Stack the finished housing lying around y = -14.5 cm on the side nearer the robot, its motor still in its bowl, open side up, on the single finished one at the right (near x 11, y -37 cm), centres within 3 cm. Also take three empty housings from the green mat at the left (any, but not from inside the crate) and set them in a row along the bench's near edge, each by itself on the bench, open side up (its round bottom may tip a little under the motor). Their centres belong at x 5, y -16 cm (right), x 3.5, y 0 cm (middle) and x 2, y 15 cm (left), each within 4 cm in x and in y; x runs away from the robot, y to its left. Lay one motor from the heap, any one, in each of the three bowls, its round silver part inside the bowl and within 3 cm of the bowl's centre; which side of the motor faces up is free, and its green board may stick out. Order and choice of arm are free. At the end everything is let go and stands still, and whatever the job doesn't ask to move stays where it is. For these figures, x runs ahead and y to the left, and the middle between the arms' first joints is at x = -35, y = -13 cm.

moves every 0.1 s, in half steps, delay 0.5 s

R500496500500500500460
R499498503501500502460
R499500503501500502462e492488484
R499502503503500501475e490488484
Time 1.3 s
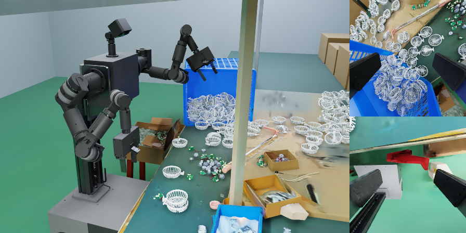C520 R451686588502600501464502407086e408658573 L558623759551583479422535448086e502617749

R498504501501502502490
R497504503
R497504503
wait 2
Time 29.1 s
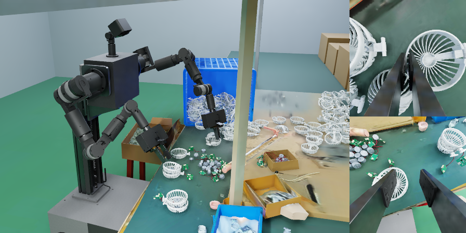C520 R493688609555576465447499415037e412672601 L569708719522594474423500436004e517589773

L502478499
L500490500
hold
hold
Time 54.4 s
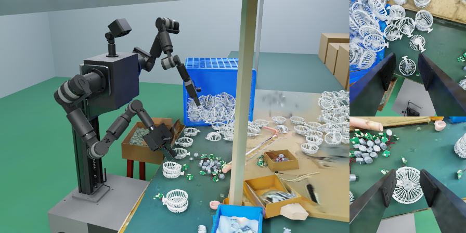C520 R503691621557578474460498408037e419668602 L538662744542590512507510401035e483545776

R548508557503486508500e552438521
R538502539502490506500e538452516
R523500522e521470510
R509498507e507490502
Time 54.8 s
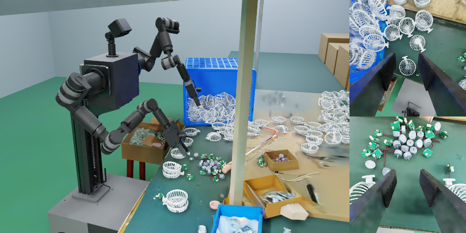C520 R519698648554584492490497401037e435657605 L538662744542590512507510401035e483545776

hold
hold
hold
hold
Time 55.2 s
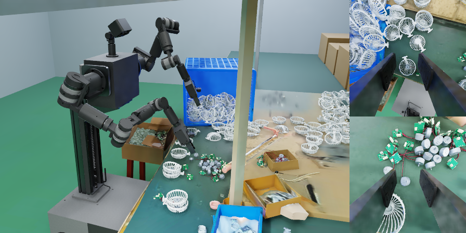C520 R528700658550586498500498400037e445646609 L538662744542590512507510401035e483545776

R499512503
R495524504
R493528505
R495528504
R495524504
R496524501e486520503
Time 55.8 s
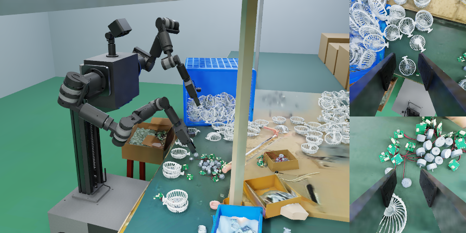C520 R529700659550586498500498400037e446645610 L538662744542590512507510401035e483545776

R500526500e486520503
R500528500
R500522500
R498516501
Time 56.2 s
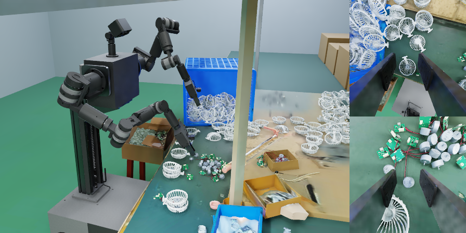C520 R528705660550586499500498400037e445647610 L538662744542590512507510401035e483545776

R500514500
R500508500502500499495
R500502500502500499495
R500500500500500500492
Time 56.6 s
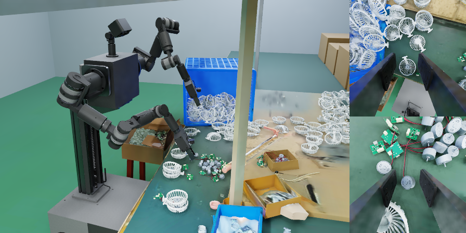C520 R528710660550586499500498400037e443650611 L538662744542590512507510401035e483545776

R500500500500500500492
R500500500500500500492
R500500500500500500492
R500500500500500500492
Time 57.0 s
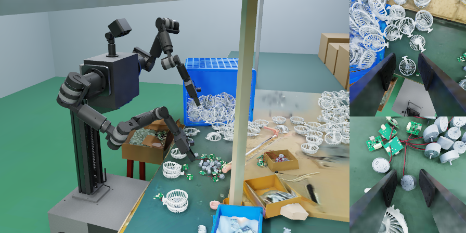C520 R528713660550586499500499400034e442651612 L538662744542590512507510401035e483545776

R500500500500500500495
R500500500500500500506
R500488500
R500476500
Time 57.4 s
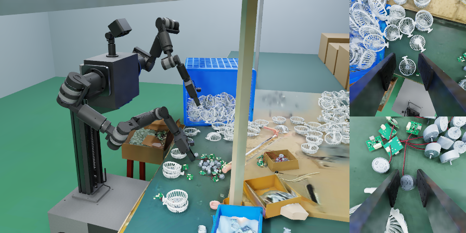C520 R528713660550586499500499400026e442651611 L538662744542590512507510401035e483545776

R500472500
R500472500
R500472500
R500470500
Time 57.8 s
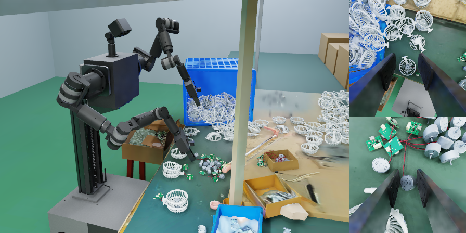C520 R527713660550586499500499400026e442651611 L538662744542590512507510401035e483545776

R500470500
R502480499
R502492499
hold
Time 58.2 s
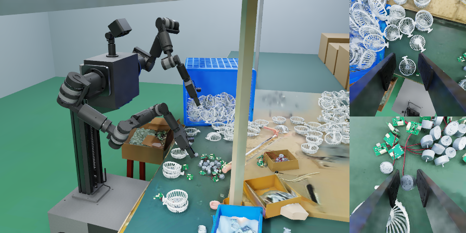C520 R527707660550586499500499400026e443649611 L538662744542590512507510401035e483545776

hold
hold
R492500507500492500500e497502492
R473498525500470500500e493502475
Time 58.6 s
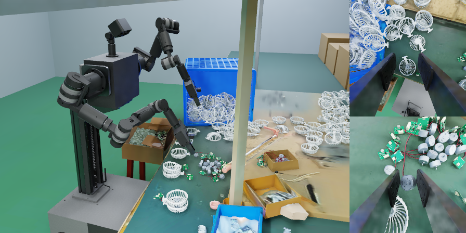C520 R527702660550586499500499400026e444647610 L538662744542590512507510401035e483545776

R449496542500450500500e488502455
R430494549500442500500e485500448
R427494544500446500500e485498454
R448496525500464500500e489498470
R479498508500486500500e496500489
hold
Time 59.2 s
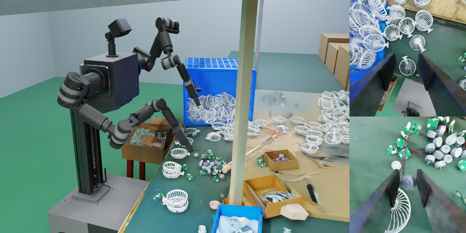C520 R523701664550586507516499401026e444647607 L538662744542590512507510401035e483545776

hold
hold
hold
R498512501
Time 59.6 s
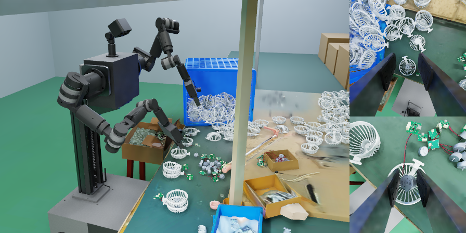C520 R511700672545586523547499412026e441648599 L538662744542590512507510401035e483545776

R498524501
R497530499
R497528499
R497528499e485524512
R498522501e486524514
R498516501
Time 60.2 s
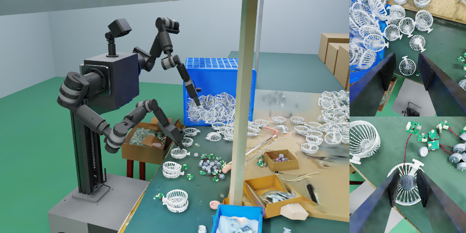C520 R511701672545586523548498412026e440648598 L538662744542590512507510401035e483545776

R500512500
R500506500501502502514
R500502500501502502507
hold
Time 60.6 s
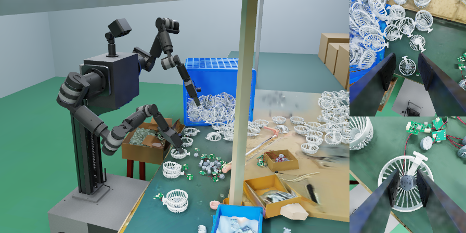C520 R511708672545586522548498412026e438652599 L538662744542590512507510401035e483545776

hold
hold
hold
hold
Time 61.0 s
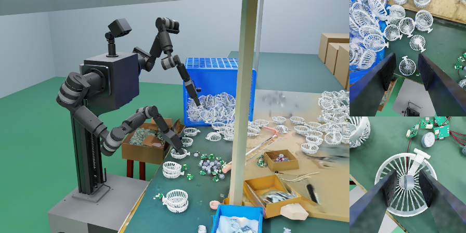C520 R511709672545586523547499412035e437653600 L538662744542590512507510401035e483545776

R500488500
R500476500
R500472500
R500474500
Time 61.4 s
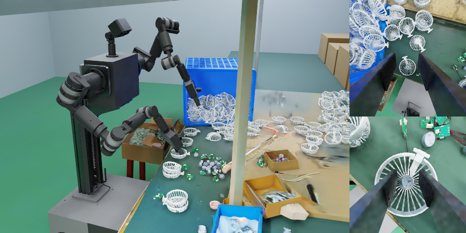C520 R511709672545587523547499412034e437653600 L538662744542590512507510401035e483545776

R500474500
R500472500
R501472502e502502510
R501476502e500506513
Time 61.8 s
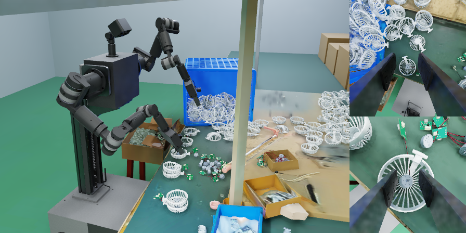C520 R510707671544587522547499412034e438652600 L538662744542590512507510401035e483545776

R499488503
hold
hold
hold
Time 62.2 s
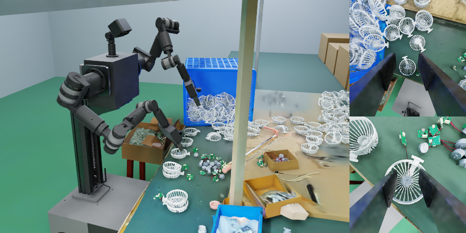C520 R511701671545587522547499411034e439650599 L538662744542590512507510401035e483545776

R515502501499502498500e504498505
R551508505502508495500e510494516
R587514507507514489500e514492527
R606512504507516485500e516490532
